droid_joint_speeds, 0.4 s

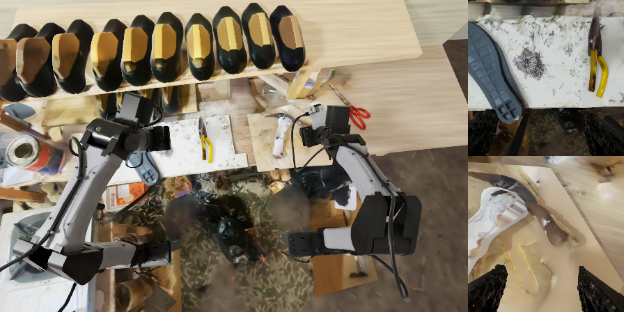R joints -4 93 56 -21 -7 -17, 395 -316 84, 54 8 -84, 24 -97 5, 62. L joints -21 92 92 -71 -7 -22, 336 206 212, 33 0 -94, 4 -100 1, 76. Camera 67 -20 878, 30 -2 -96, -6 -100 0

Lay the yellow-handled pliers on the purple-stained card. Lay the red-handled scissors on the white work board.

[-0.32, 0.24, 0.29, -0.14, -0.17, -0.30, 0.33, -0.18, 0.36, 0.18, 0.06, -0.04, -0.24, 0.25]
